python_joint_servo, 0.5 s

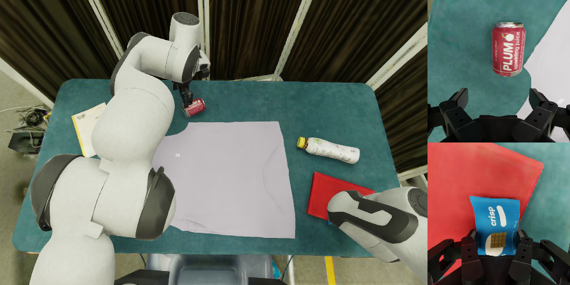R joints -16 6 -14 -158 8 164 4, 327 -451 34, 0 1 -100, -100 -6 0, 46. L joints -20 49 14 -70 -2 111 5, 717 154 114, -10 16 -98, -85 -52 0, 85. Camera 231 -1 868, 38 2 -93, 7 -100 1
right.servo_j([-0.274, 0.113, -0.251, -2.764, 0.137, 2.867, 0.067])
right.gripper.move(0.046)
left.servo_j([-0.341, 0.849, 0.240, -1.228, -0.039, 1.934, 0.088])
left.gripper.move(0.085)

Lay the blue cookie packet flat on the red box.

right.servo_j([-0.277, 0.132, -0.245, -2.749, 0.143, 2.872, 0.059])
right.gripper.move(0.014)
